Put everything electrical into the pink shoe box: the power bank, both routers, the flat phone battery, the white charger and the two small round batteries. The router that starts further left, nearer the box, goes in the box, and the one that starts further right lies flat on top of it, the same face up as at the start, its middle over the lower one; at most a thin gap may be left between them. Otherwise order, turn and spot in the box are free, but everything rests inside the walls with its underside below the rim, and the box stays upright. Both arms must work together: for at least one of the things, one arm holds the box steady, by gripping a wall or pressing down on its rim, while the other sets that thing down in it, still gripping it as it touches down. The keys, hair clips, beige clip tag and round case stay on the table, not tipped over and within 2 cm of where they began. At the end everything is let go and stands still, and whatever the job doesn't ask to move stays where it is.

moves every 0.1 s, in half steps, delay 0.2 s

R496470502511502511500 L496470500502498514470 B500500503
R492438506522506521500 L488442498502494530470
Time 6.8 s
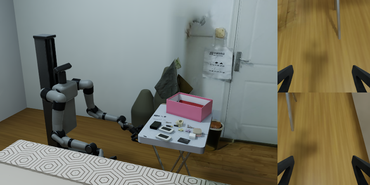C520 R453790627564565458462479410089e350739683 L506795762573566482461518410089e395740796

R501404502526506522500 L497412493499494533482
R507398497524504522500 L502408495500494532500
R499412503525502524500 L495418493500496537500
R496414506528502525500 L493418488498498536500
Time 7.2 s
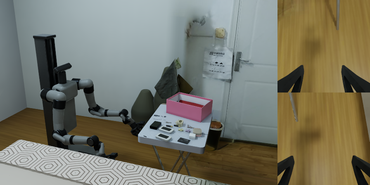C520 R451776629547583471462490408089e357733678 L503782763553584489462512408058e403735795

R494414502528502525500 L495414489497498534500
R496412502526502526500 L492420490499498535500
R494410502514500514500 L492420490498502520500
R489438494503502507500e498426464 L495442504502498510500e525436518
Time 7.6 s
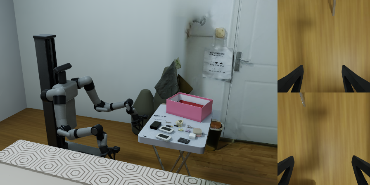C520 R450763631534593487462500407089e364722671 L501768761535593487462501408058e413727794

R484434494 L496438512501500502500
R492458501 L490462498501498502500
R489446511 L486450497498502501500
R492460506 L485462495501498502500
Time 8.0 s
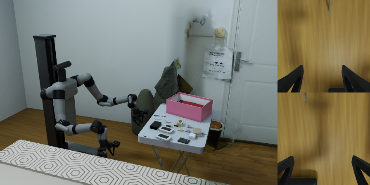C520 R448753630531594488462500407089e365710665 L500757762532594488462502408058e417716796

R490442506 L486446497498504501500
R493456505 L485460495500498504500
R487444505 L488446496496502502500
R490458502 L485460495501498502500
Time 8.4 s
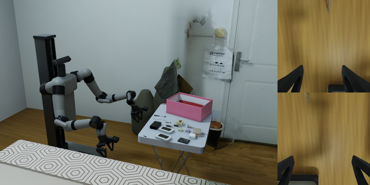C520 R446745632531594488463501407089e363703666 L498749762532594488461502408058e415708796

R488444507 L485448495498502501500
R493458503 L485460495500498504500
R487444505 L487444495496502500500
R490458502 L486458497501498502500
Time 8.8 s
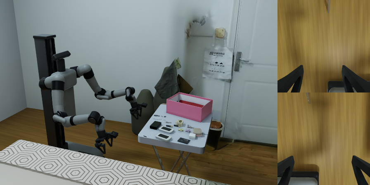C520 R444737633531594489462501407089e361694667 L496740761532594488461501408058e413699797

R488444507 L486448497498502501500
R491458504 L487462499502496506500
R487444505 L486448497498502501500
R492458501 L485458495500498504500
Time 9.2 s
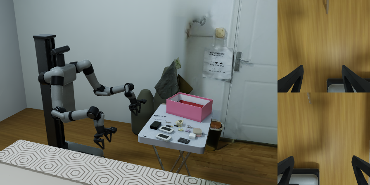C520 R443730634531594489462501407089e360687668 L495733762532594488461502408058e411692797

R489444505 L486448497496502502500
R493458503 L486460497502496504500
R488444507 L486448497497500499500
R491460504 L485460495502498504500
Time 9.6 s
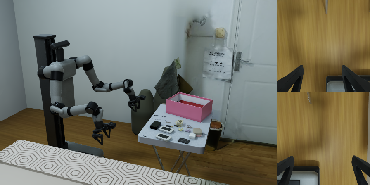C520 R441722634531594488462501407089e358679668 L493725761532594488461501408058e410684797

R488446507 L486446497498502501500
R493458503 L486458497500498504500
R488444507 L488444496497500499500
R493458503 L487462499502496504500
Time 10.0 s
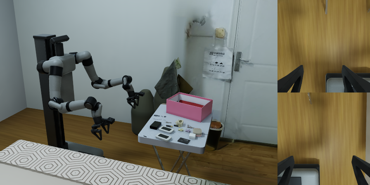C520 R439714636531594488462501408089e356670670 L490715761532594487461501408058e407675796

R490446506 L487448499498500501500
R493460503 L488458498502498504500
R488444507 L486446497498502501500
R491458504 L487460499502498504500
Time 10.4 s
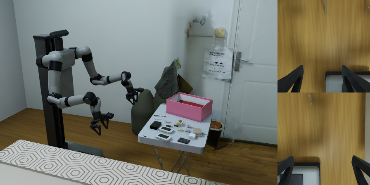C520 R438706637531594488462501408089e354661671 L488707761532594488461501408058e405666796

R488444507 L486446497498500501500
R490460502e495454515 L486460497502498504500
R487446505 L486448497498500501500
R492458508 L488460498502498504500
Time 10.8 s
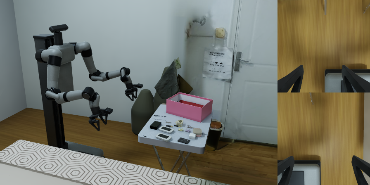C520 R436699637531594487462499407089e353654672 L487700761532594487461501408058e404659796

R491442510 L484448498498500501500
R496458506 L487460499501498502500
R490444508 L486446497497500499500
R492460506 L487462499502498504500
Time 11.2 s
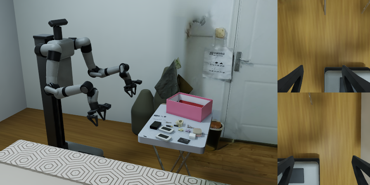C520 R434691638530594487462500408089e351646673 L485692760532594487461501408058e402650796

R489444509 L484448498498500501500
R493458505 L488460498502498504500
R489444509 L487446499500502500500
R493458505 L487462501502498504500
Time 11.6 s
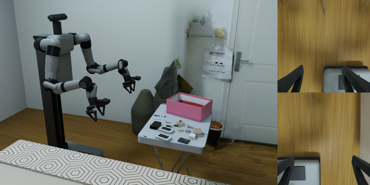C520 R433683639531594488462500408089e350637674 L483683760532594487462501408058e400641796

R489446509 L486446497497500499500
R491460504 L487462499502498504500
R489446509 L486448497498502501500
R493458503e495454515 L488460498502500504500
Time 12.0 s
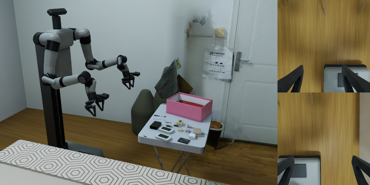C520 R432676640531594488462500408089e348630675 L481676761532594488462501408058e398634796

R489444509e497454519 L487442495497502499500
R492458506 L487462495500498504500
R488472512503484501500 L477474492500514500500
R480488515502470504500 L466486490499530498500
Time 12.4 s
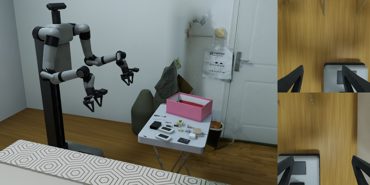C520 R429668641531594488464500407089e344621674 L479667760532594488460501408058e396625800

R471494514500462504500 L459488491496538495500
R474494511498462501500 L461496499497538497500
R472494512499462503500 L458496494496540495500
R472492510497462503500 L461496495496540495500e501456580
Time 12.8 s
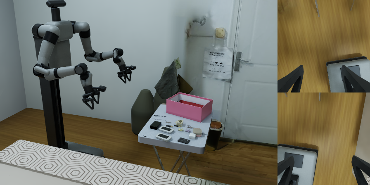C520 R425668645531595497485502401089e338612666 L472664758531593479441501419058e396619811

R475492513497462503500 L459496495497538497500e502448573
R477492512496462502500 L462496496496538495500
R476490510496462502500 L461494495494538496500
R475490508496462502500e482422462 L459494495495540498500
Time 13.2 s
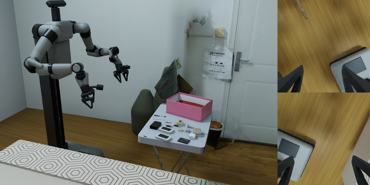C520 R420667649529596506514502401089e330598654 L464662755526590466419501441058e397607827

R475490508496462502500 L460494497497540497500
R477490507496462502500 L462494496497540497500
R480492508496464502500 L465494495495536498500e516428534
R482492510496470502500 L471496497496530500500e517436525
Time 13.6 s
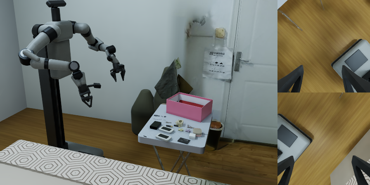C520 R415666652525596512540501408089e327586649 L456661753517588456406501465058e399595837

R488492507498476501500 L480492500497524499500
R495494504500486500500 L490492498497514499500
R495496504497488499500 L488496496497512499500
R495496509497486499500 L487496495497514499500
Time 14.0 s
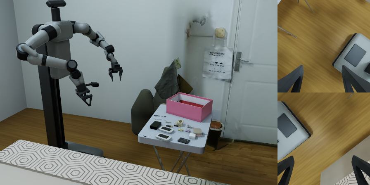C520 R412666653522596515551501414089e326580647 L452660753512587453403501478058e401587840

R491496510500484500500 L483498496498516501500e510466504
R492496508500484500500 L481498497496516502500e512462504
R494494507498484501500 L493492499497516499500
R496496506498488501500 L501494502499510498500
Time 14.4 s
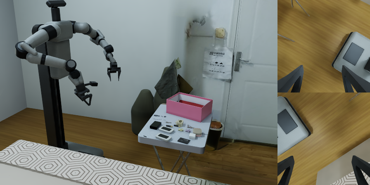C520 R410666654520597516560501420089e325577646 L448659751506586449401500489058e402583841

R502496504499494498500
R503496503
R503498503
R503498503
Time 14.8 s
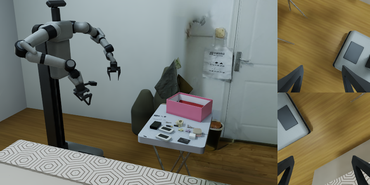C520 R410665655519597517563501422089e325576646 L448658751505586449400501492058e403580842

R503498503
hold
hold
hold
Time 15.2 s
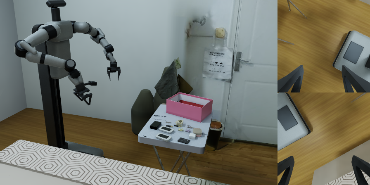C520 R410665655520597517563501422089e326576646 L448659751505586449400501492058e403580841

B505500502
B510499503
B515499504
B518499504
B519499505
B519499505
B519499505
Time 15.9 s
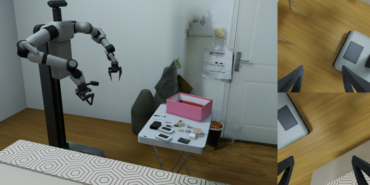C520 R414665654520597517564500423089e329576644 L452659751505586449400501491058e406580841

B519499505
B519499504
B519499504
B519498505
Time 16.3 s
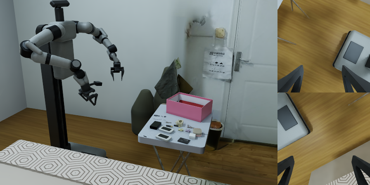C520 R420665653519597517565500424089e335576642 L456659750506586449400501490058e409580839

B519498505
B519498505
B520499505
B520499504
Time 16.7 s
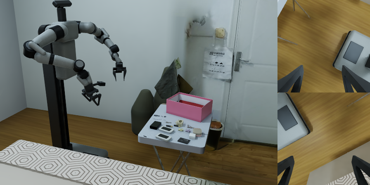C520 R425665651519597517565500424089e340576640 L461659749506586449401501489058e413580838

B520499505
B519499505
B519499505
B519499505
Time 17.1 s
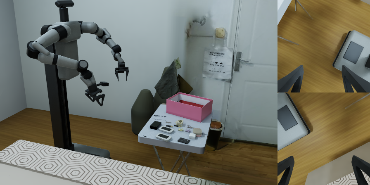C520 R432665650519597517566500425089e347576638 L466659748507586449401501488058e417580836

B519499504
B519499504
B519499504
B519499505
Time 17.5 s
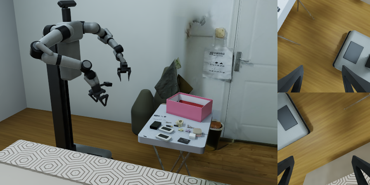C520 R437665649519597517567500426089e352576636 L471659747507586449401501487058e421580835

B519499505
B519499505
B520499505
B520500505
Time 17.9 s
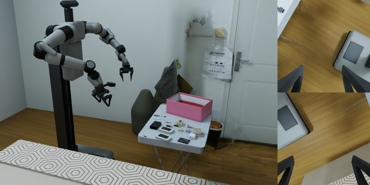C520 R442665648519597518567500426089e357576634 L474659747508586449401501486058e424580834

B520500505
B519500504
B519500504
B519500505
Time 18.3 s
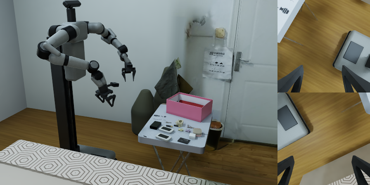C520 R448665647519597518568500427089e363576632 L479659746508586450401501485058e428580833

B519500505
B519500505
B519500505
B519501505
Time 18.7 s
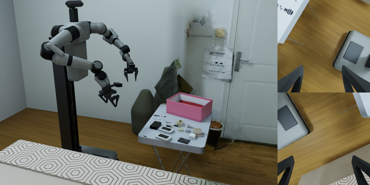C520 R453665645518597518569500428089e369576630 L484659745509586450401501484058e431580831

B520501504
B520501504
B520501505
B520500505
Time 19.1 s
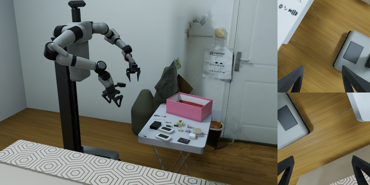C520 R459665644518597518570500428089e375576628 L489659744509586450401501483058e436580830

B519500505
B519500505
B519500505
B519501504
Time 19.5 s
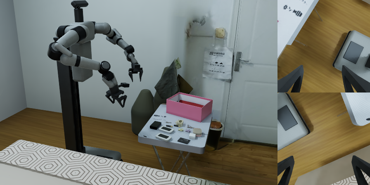C520 R464665644518597518570500429089e380576627 L493659744510586450402501482058e439580829

B519501504
B519501505
B520500505
B520500505
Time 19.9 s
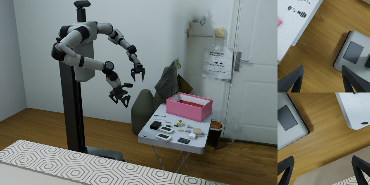C520 R471665643518597519571500430089e387576625 L498659743510586450402501481058e443580828

B520500505
B520500504
B519501504
B519501505
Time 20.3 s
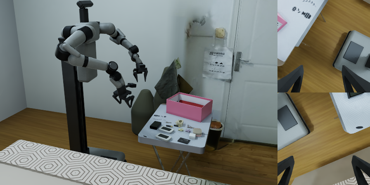C520 R476665642518597519572500430089e393576623 L503659743511586450402501480058e447580827

B519501505
B519501505
B520500505
B520500505
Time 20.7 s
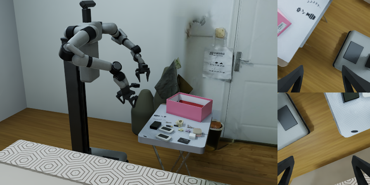C520 R482665642517597519573500431089e399576622 L507659742511586450402501479058e451580826

B520500504
B519500504
B519501505
B519501505
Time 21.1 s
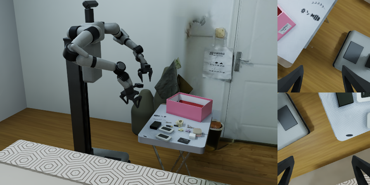C520 R488665641517597519573500432089e405576620 L512659742512586450402501478058e455580825

B519501505
B520500505
B520500505
B520500505
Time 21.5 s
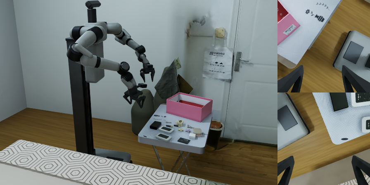C520 R493665640517597519574500433089e410576619 L516659742512586450403501477058e458580824

B519500504
B519501504
B519501505
B519501505
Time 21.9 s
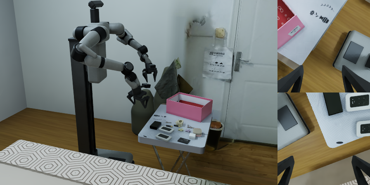C520 R499665640517597519575500433089e416576618 L521659741513586450403501476058e462580823

B520500505
B520500505
B520500504
B520500505
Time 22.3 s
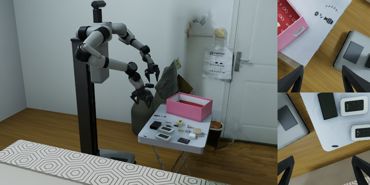C520 R505665639517597520575500434089e422576616 L526659741513586451403501475058e466580822

B519501505
B519501504
B519501504
B519500505
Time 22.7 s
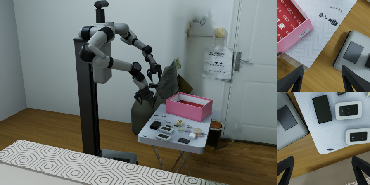C520 R510665639517597520576500435089e428576615 L531659741514586451403501475058e470580822

B520500505
B520500505
B520500505
B520500505
